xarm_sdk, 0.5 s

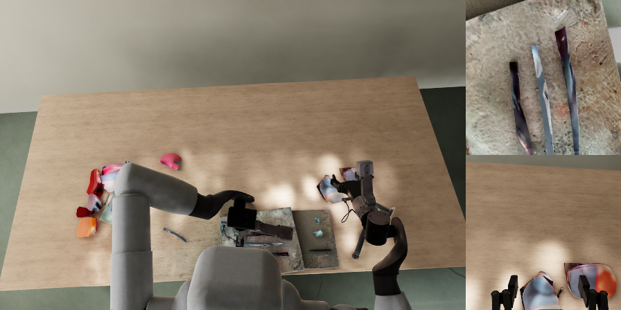R 465 -349 194, 83 10 -55, 14 -99 2, 71. L 273 -2 79, -1 -1 -100, -100 10 1, 21. Camera -5 0 1304, 44 3 -90, 4 -100 -1
right.set_servo_cartesian([464.7, -348.9, 193.7, 177.7, -56.7, 9.9])
right.set_gripper_position(850)
left.set_servo_cartesian([272.8, -1.6, 78.9, 179.5, -0.7, -95.6])
left.set_gripper_position(251)

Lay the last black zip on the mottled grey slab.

right.set_servo_cartesian([464.8, -348.9, 193.9, 177.6, -56.7, 9.9])
left.set_servo_cartesian([280.4, 58.6, 77.6, 179.8, -0.2, -99.8])
left.set_gripper_position(242)
